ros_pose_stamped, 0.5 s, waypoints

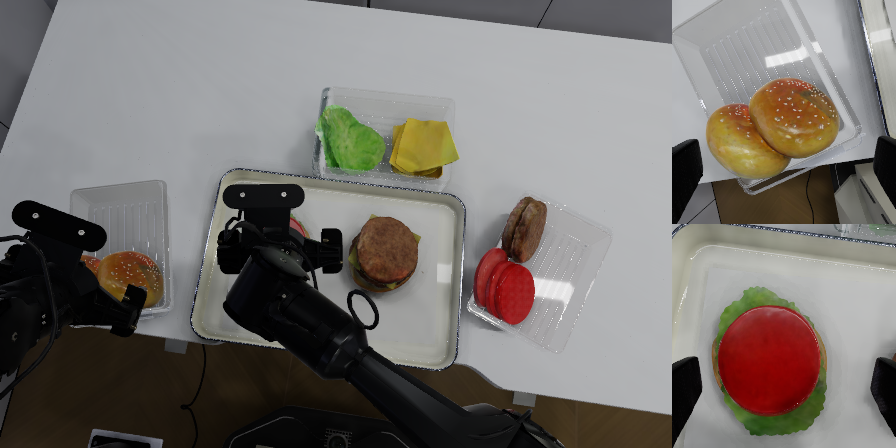R 321 116 87, 45 9 -89, 16 -99 -2, 98. L 224 316 153, 37 10 -93, -18 -97 -17, 99. Camera 142 17 755, 30 5 -95, 15 -99 0
right_pose: {position: {x: 0.3208, y: 0.1159, z: 0.0872}, orientation: {x: -0.968, y: -0.078, z: -0.237, w: 0.028}}
right_gripper: {position: 0.0982}
left_pose: {position: {x: 0.2240, y: 0.3157, z: 0.1529}, orientation: {x: -0.976, y: 0.104, z: -0.180, w: 0.069}}
left_gripper: {position: 0.0993}

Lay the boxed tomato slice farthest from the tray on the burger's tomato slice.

right_pose: {position: {x: 0.3182, y: 0.0135, z: 0.1173}, orientation: {x: -0.958, y: 0.230, z: -0.159, w: 0.065}}
right_gripper: {position: 0.0990}
left_pose: {position: {x: 0.2241, y: 0.3155, z: 0.1530}, orientation: {x: -0.976, y: 0.104, z: -0.180, w: 0.068}}
left_gripper: {position: 0.0998}
